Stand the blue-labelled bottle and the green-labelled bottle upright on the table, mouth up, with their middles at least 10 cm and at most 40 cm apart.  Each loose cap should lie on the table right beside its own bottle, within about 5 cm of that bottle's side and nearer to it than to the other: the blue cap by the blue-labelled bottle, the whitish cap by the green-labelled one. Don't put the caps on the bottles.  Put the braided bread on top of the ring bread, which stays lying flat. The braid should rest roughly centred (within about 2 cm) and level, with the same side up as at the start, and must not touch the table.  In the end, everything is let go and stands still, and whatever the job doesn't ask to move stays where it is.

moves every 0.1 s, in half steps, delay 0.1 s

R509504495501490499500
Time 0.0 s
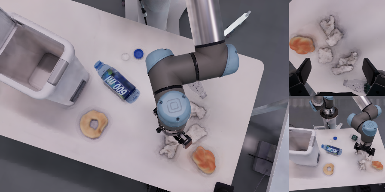C581 R520737255507599485565484425087

R514510489503482500500
R529518478506464500500
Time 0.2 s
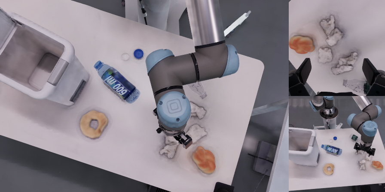C581 R521738254508599487568485429087

R539524471507452502500
R552532464508438500500
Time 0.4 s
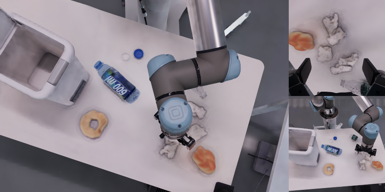C581 R523740252509599489575486435087

R555536462510434502500
R557538459511430503500
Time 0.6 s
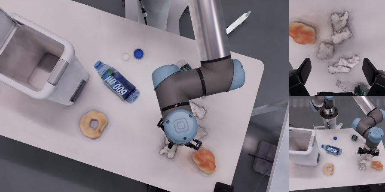C581 R529744248510599495589488456087

R557538459511430503500
R559540460510430504500
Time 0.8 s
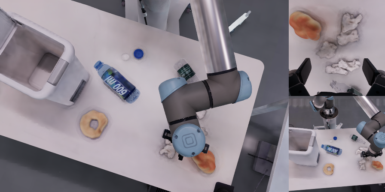C581 R533746245510600500595490471087

R557540459508430506500
R557542459508430509500
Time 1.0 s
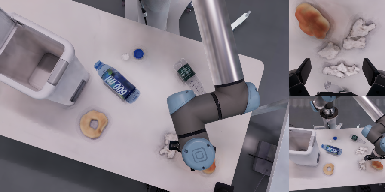C581 R538750242508600505599492493087

R555544459508430509500
R556548460505430509500
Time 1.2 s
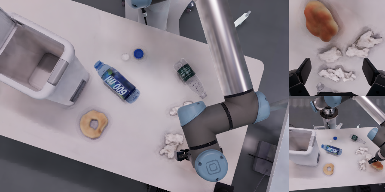C581 R543753238504600509599495515087

R555550459504430510500
R547552466503440509500
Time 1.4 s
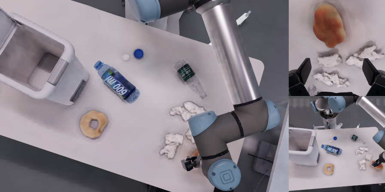C581 R548758234499599511593497536087

R540552470503450509500
R524544482501470504500
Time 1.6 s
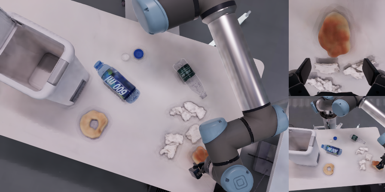C581 R552763231494599511585499553087

R514538489500482503500
R503522497
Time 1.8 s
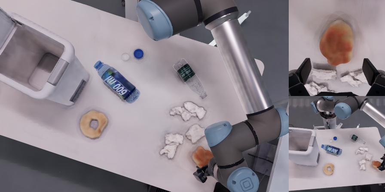C581 R555766229491599511579500561087

R501512499
hold
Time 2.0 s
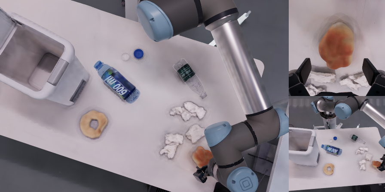C581 R555768229491599511578500562087

hold
hold
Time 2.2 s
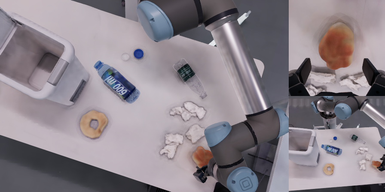C581 R555769229491599511578500562087

hold
R501514499
R500528500500502500500
R500538500
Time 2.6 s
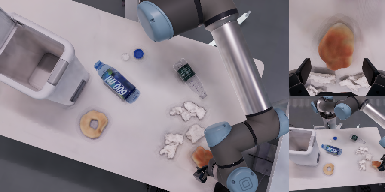C581 R555770229491599511578500562087

R499538501
R500530500
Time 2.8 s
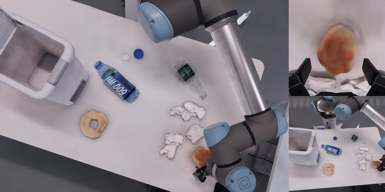C581 R555773229491599511579500562087

R499524501
R499514501
